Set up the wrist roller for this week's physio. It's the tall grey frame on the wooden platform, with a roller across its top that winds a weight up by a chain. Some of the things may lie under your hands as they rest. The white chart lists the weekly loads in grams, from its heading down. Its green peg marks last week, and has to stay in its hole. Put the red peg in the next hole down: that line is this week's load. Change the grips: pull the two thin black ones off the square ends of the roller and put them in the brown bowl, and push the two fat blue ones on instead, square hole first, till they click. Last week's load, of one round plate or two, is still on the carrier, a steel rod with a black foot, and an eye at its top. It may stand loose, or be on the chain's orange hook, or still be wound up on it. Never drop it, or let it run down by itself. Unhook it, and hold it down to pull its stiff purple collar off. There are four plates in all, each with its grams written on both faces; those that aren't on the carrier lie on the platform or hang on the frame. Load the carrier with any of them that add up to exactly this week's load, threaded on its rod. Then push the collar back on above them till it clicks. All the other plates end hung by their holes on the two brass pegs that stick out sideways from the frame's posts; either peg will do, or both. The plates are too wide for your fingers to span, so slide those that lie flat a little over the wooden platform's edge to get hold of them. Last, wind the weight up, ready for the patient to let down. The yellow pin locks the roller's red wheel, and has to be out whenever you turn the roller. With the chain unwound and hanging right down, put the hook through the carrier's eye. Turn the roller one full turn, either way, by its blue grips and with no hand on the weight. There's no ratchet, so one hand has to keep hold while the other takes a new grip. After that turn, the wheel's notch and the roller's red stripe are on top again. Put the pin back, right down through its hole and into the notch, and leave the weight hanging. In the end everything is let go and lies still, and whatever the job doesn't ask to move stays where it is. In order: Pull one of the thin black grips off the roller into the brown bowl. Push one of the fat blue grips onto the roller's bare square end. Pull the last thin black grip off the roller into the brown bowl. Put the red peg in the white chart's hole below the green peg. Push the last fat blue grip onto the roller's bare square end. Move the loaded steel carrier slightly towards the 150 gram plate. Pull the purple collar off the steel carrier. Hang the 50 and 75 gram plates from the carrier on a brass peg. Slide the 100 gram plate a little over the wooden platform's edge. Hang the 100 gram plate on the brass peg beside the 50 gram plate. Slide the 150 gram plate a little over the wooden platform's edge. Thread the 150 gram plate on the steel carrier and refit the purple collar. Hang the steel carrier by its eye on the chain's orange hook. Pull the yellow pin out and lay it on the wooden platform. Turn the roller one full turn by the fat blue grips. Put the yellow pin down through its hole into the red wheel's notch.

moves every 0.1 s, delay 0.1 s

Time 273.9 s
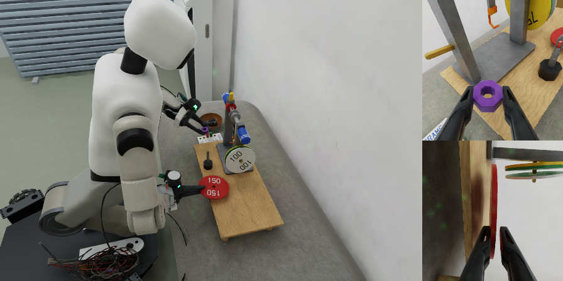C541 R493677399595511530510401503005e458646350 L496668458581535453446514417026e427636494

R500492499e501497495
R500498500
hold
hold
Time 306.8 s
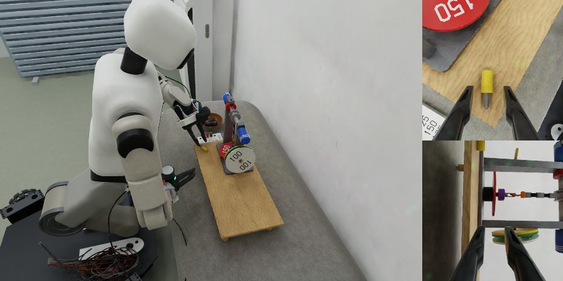C541 R485679418574498568499400498016e462648357 L492679452543578455427500431028e441632497

hold
hold
R503500499499501500500e500499499
R513498496497503502500e502497494
R526495491495504505500e504493488
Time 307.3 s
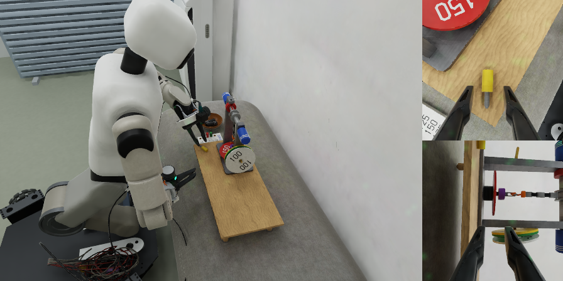C541 R489679416575503566502400502016e463647354 L492679453543578455427500431028e441632497

R536490487494504506500e506490482
R540483484495503507500e507486479
R540474485497500509500e508483477
R535465488499496509500e508480476
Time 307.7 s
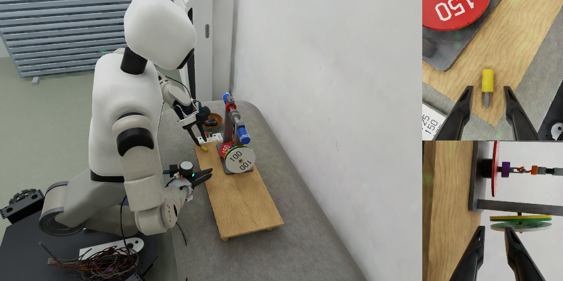C541 R503672411576515564513401508016e465642347 L492679453543578455427500432028e441632497

R524456492502490508500e507478477
R512451497503485507500e507477479
R501451501503483505500e506477482
R492457503502482503500e505480486
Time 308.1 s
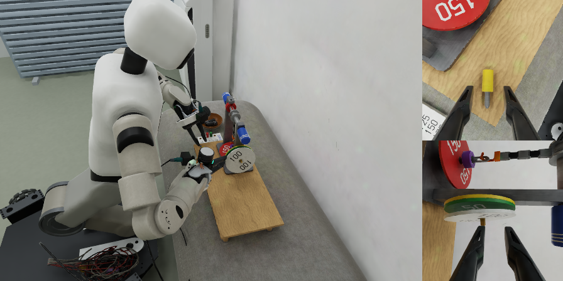C541 R509652410559520578523403508016e468634339 L492679453543578455427500432028e441632497

R488467503501484502500e503484490
R490481502501490501500e502490494
R496493500500497501500e500496498
hold
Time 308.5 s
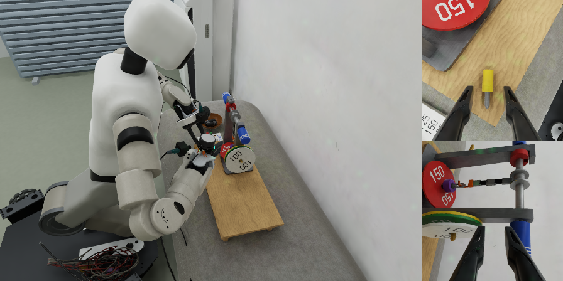C541 R505643411545521587524403511016e469629336 L492679453543578455427500432028e441632497

hold
hold
hold
R509498499e502501502
R529489494501502501500e507502504
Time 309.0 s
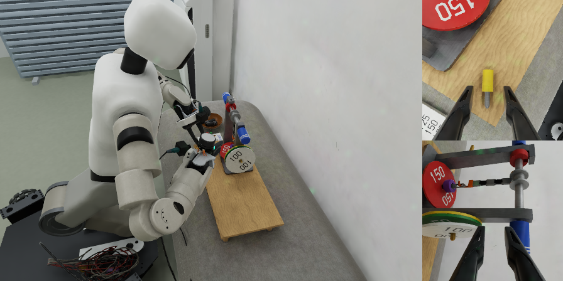C541 R509642410545521586525404510016e470629336 L492679453543578455427500432028e441632497

R544477489504503503500e511502506
R535476490505502502500e510501505
R516487496503501500500e505500503
R504498499
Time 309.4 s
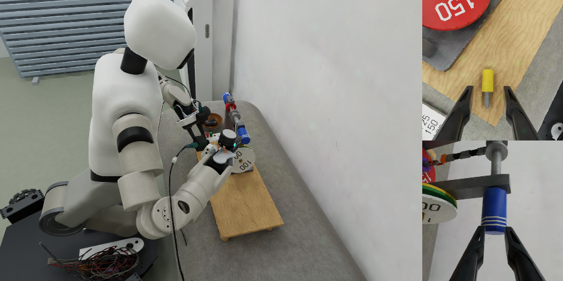C541 R519636407547518586528404505016e472629337 L492679453543578455427500432028e441632497

R500500500
hold
hold
R500501500500500500530
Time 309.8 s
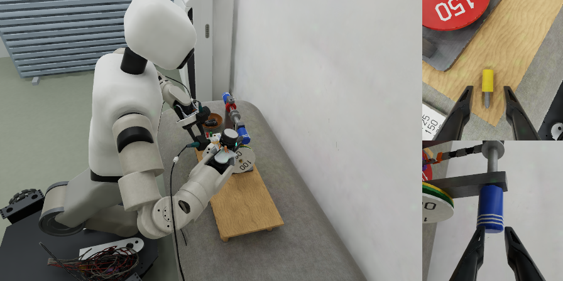C541 R519636407547518586528404505022e472629337 L492679453543578455427500432028e441632497

R500501500500500500530
R500500500500500500516
hold
hold
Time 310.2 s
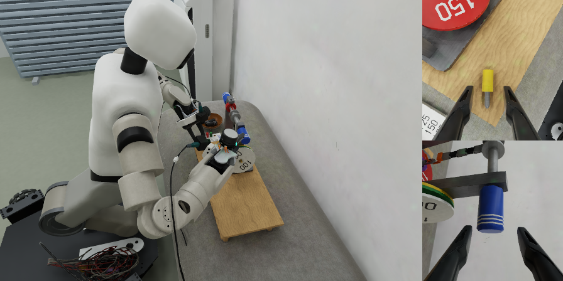C541 R519636407547518586528404505044e472629337 L492679453543578455427500432028e441632497

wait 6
L502500499499500498500e499501499
L507498499498498493500e498503497
L514496499498495488500e495507495
L520492500497492482500e493510492
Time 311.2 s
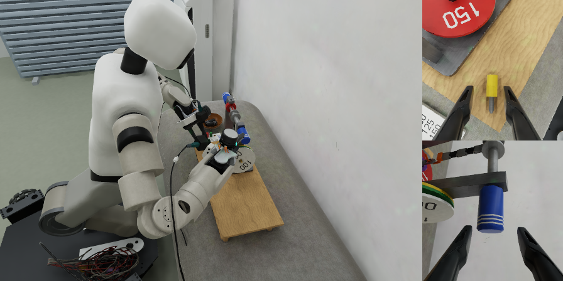C541 R519636407547518586528404505044e472629337 L497677453556570455431509428028e440634496

L522488502496490477500e490512490
L521486506498489474500e487513488
L518483509499489471500e486513486
L512481512501489470500e484512485
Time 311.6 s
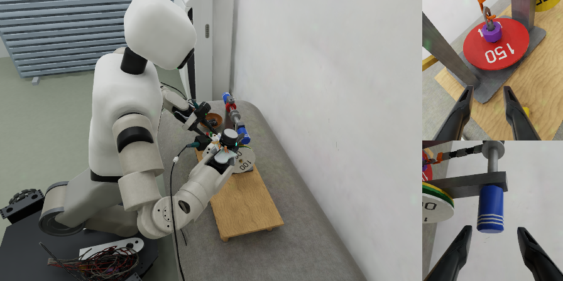C541 R519636407547518586528404505044e472629337 L505670455583542463449530420028e435638492

L505481514504490471500e482511484
L499483514506491472500e482510484
L492485513508492474500e482508484
L487488510509494478500e482506485
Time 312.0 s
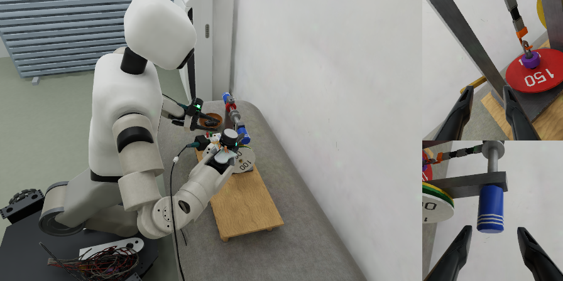C541 R519636407547518586528404505044e472629337 L506661461597504476478554419028e428642486

L485493507510496482500e484505486
L486496504510497486500e487503488
L488498502507498491500e490502491
L492500501504499495500e493501494
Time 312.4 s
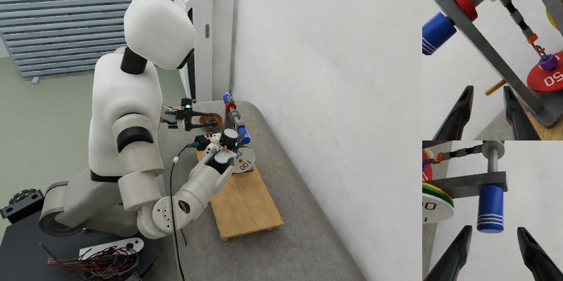C541 R519636407547518586528404505044e472629337 L500658463596484479495568427028e423644481

L497501501e497501497
hold
hold
hold
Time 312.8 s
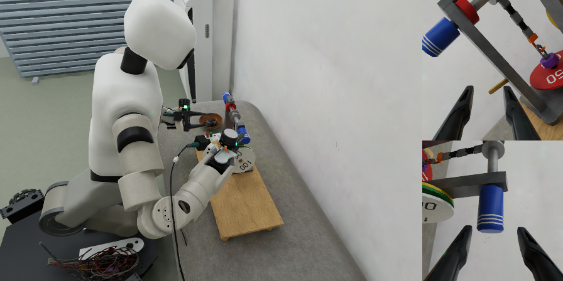C541 R519636407547518586528404505044e472629337 L499658463596483479496569427028e422644480

hold
L501497501502500498500e501500500
L506488506508500490500e506501500
L511476511516500481500e512503500
L514469513523501475500e517503500
L513467513528502472500e521503500
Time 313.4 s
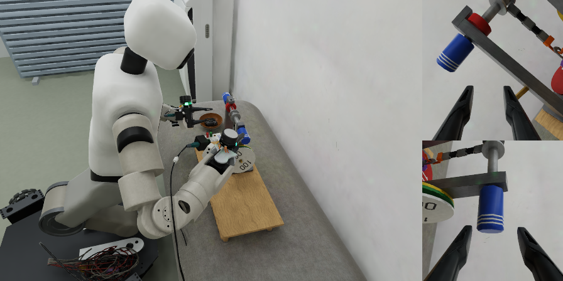C541 R519636407547518586528404505044e472629337 L504648467587462469519584449028e427645480

L512470511531501473500e523503500
L510476509533501475500e524502500
L509484507533502480500e524500499
L508492506530502485500e522499499
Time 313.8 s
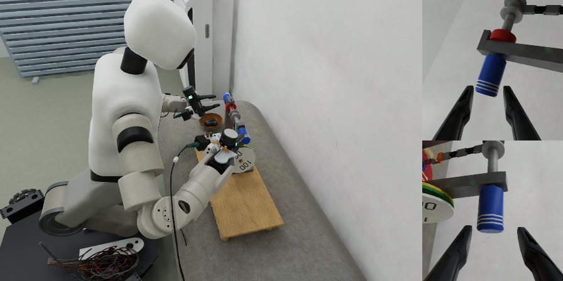C541 R519636407547518586528404505044e472629337 L507640470572455447546588486028e435645480

L507498505525501489500e519499499
L506501505518501493500e514498500
L504500503510501497500e509499500
L502499501504500499500e503500500
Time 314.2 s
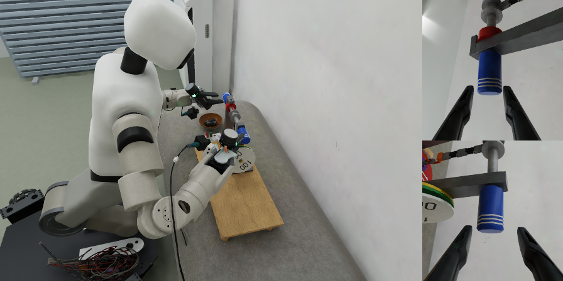C541 R519636407547518586528404505044e472629337 L509640472566464434555583510028e441645480

hold
hold
hold
hold
L500499500500500499518
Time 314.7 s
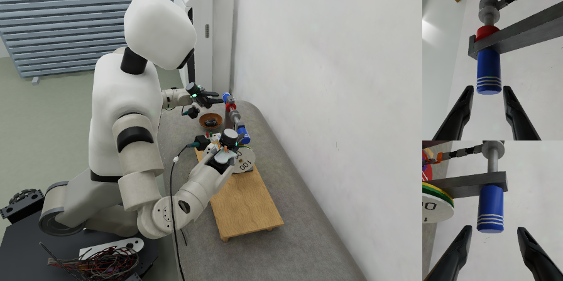C541 R519636407547518586528404505044e472629337 L509640472566464434555583510028e442645480

L500500500500500499518
L500500500500500500509
hold
hold
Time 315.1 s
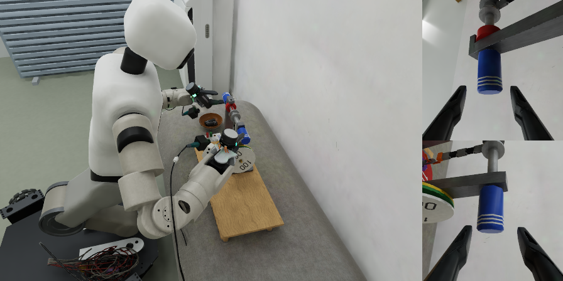C541 R519636407547518586528404505045e472629337 L509640472566464434556582510045e443645479

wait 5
L507497494e505500497
L519490482e514500493
L522487479e516500492
L511492489e509500495
L502497497
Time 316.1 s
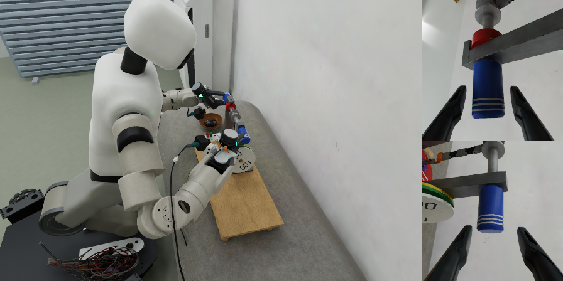C541 R519636407547518586528404505044e472629337 L516637465566464434556582510045e446645477

hold
hold
hold
L500500501500500500460
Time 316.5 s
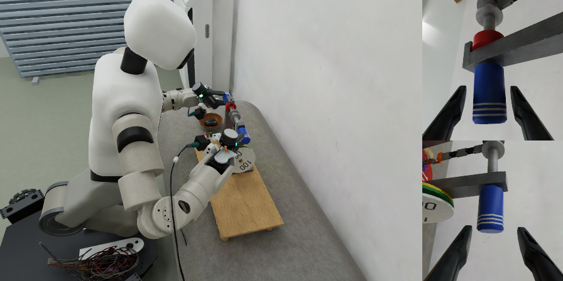C541 R519636407547518586528404505045e472629337 L516637465566464434556582510045e446645477

L500500501500500500460
L500500501500500500470
L500500500500500500472
L500500500500500500472
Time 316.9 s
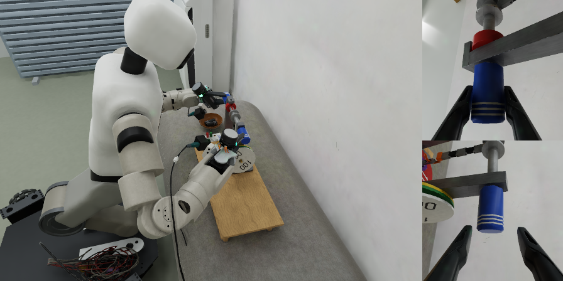C541 R519636407547518586528404505045e472629337 L516637465566464434556582510029e446645477

L500500501500500500472
L500500501
L501500500
L501500500
L500499500
R501502502501500496500 L500500500498500508490
R503503505502501491500 L501501500496500516490
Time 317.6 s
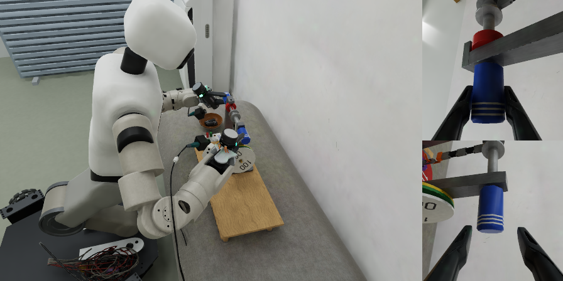C541 R520636407548517586525403505045e472630338 L516637465567467434551586509029e445645477

R503503506502500490500 L500501500497500518490
R502502506502500490500 L500501500497500519490
R502501506502500490500 L500501500497500519490
R502501505502500490500 L500501500497500518490
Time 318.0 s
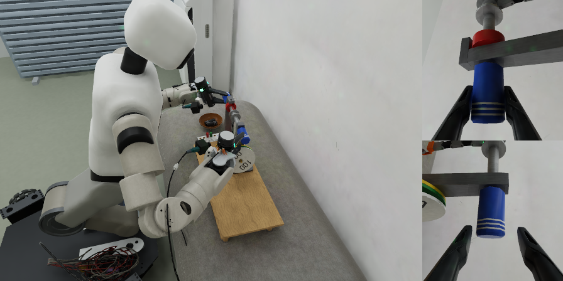C541 R521637410550507586509400502045e472632340 L516637465575484436524597504029e443645479

R502501503502500494500 L500501500498500510490
R501501503502500495500 L500500500498500509490
R502501504502500493500 L500501500497500514490
R502501504501499494500 L500501500498500511490
